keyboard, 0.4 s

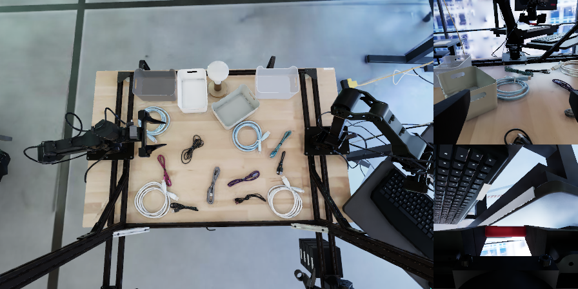R 777 739 33, 80 58 -15, 25 -10 96, 50. L -204 738 176, 100 3 5, 4 9 -99, 80. Camera 924, 0 98 18, 100 0 0

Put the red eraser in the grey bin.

R> a19 f1 s9 i2 e4 j3 x41
